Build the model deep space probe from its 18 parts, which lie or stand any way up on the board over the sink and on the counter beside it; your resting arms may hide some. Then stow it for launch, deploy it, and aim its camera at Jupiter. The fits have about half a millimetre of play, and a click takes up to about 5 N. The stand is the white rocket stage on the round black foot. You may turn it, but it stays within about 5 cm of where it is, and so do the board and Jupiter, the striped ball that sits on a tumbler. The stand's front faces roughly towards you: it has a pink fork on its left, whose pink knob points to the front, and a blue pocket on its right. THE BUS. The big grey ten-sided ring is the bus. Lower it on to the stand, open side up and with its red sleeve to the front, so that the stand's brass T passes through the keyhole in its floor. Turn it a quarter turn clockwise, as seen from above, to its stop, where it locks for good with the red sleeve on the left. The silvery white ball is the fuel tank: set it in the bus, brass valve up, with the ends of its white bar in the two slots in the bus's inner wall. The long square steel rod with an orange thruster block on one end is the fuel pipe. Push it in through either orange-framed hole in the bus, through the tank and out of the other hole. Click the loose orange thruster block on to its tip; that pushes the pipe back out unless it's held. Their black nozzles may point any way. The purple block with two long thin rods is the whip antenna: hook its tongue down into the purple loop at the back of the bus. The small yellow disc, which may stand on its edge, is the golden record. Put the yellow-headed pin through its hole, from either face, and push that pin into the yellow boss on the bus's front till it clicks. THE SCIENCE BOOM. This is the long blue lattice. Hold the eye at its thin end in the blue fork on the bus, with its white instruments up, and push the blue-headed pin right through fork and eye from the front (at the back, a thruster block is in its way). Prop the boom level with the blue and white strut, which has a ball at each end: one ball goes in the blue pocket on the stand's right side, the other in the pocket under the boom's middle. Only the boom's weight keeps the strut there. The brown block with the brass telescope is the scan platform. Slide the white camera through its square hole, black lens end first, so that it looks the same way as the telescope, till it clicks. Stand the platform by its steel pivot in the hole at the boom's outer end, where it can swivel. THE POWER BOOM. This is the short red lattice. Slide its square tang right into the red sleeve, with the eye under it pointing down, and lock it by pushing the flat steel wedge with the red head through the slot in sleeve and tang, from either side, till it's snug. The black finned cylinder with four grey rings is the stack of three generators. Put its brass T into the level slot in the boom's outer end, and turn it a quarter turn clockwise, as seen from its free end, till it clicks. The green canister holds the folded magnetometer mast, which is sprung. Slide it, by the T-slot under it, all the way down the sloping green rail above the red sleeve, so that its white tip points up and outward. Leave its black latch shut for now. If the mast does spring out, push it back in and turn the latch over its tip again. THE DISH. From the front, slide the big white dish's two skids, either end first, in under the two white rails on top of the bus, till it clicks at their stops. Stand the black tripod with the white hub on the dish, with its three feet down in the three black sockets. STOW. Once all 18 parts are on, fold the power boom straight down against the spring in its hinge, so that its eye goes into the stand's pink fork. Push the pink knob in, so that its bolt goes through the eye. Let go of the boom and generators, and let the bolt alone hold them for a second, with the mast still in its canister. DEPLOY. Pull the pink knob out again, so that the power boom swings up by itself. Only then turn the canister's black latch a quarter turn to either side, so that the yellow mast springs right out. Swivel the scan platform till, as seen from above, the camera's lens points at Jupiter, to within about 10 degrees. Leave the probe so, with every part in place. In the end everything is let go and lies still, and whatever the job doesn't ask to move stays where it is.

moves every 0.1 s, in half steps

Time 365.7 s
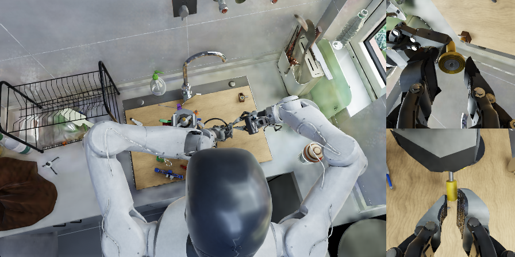C571 R539783343410542487472469591011e613706290 L535775340558567545419550530028e433690301

R493492493499498503490
R490492492
R494496494
R498500497
hold
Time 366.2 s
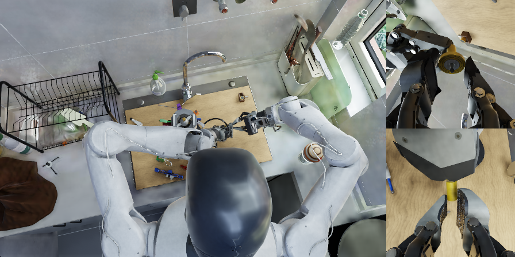C571 R538782342410541486472469591011e614705290 L535775339558567545419550530028e433690301

hold
L498500501500500500514
L498500501500500500509
L500500500500500500506
hold
hold
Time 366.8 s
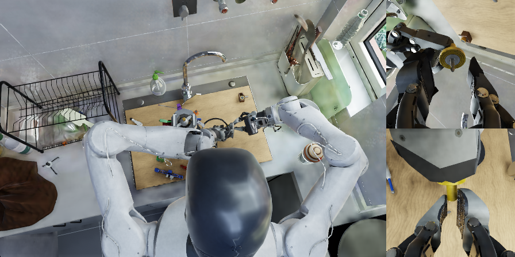C571 R538782342410541486472469591011e614705290 L535775340559567545419550530037e432690301

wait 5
L489490493
L480478487
L473468479
L470462474
L481474484
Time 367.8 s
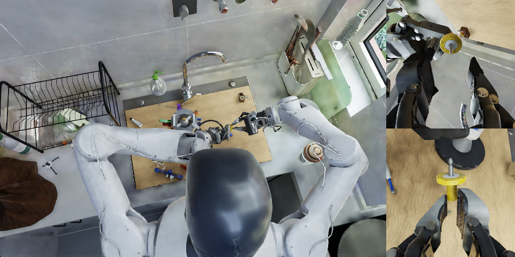C571 R538782342410541486472469591011e614705290 L530769335558567545419550530037e426686298

L495490496
hold
hold
L485492495489492497500
L473484491479484496500
L460472492472476496500
